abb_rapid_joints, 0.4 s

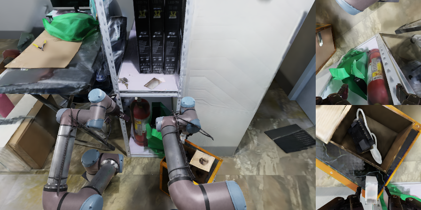R joints -48 -84 -101 -86 90 11, 423 -109 482, 0 0 -100, -53 85 0, 42. L joints -60 -35 -115 -97 78 28, 258 239 600, 44 0 -90, 0 100 0, 87. Camera -258 -392 1472, 59 41 -70, 58 -82 0
T_ROB_R: MoveAbsJ [-47.9,-84.3,-100.5,-85.5,90.4,10.6], vmax, fine, tool0;
T_ROB_R: g_MoveTo 42.2;
T_ROB_L: MoveAbsJ [-59.8,-35.3,-115.1,-96.8,77.5,28.2], vmax, fine, tool0;
T_ROB_L: g_MoveTo 87.4;

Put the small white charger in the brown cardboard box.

T_ROB_R: MoveAbsJ [-48.1,-84.2,-103.1,-83.0,90.4,11.5], vmax, fine, tool0;
T_ROB_R: g_MoveTo 38.4;
T_ROB_L: g_MoveTo 87.6;
